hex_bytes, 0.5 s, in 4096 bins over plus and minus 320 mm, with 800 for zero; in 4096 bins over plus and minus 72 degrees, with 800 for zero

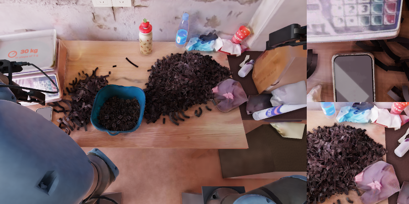R 323 317 308, -2 88 48, 100 0 3, 87. L -466 623 290, -1 99 11, 99 0 14, 88. Camera 750, 1 90 44, 100 -1 0

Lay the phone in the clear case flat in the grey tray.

80080080080080080000073C7DB9478077817E0000
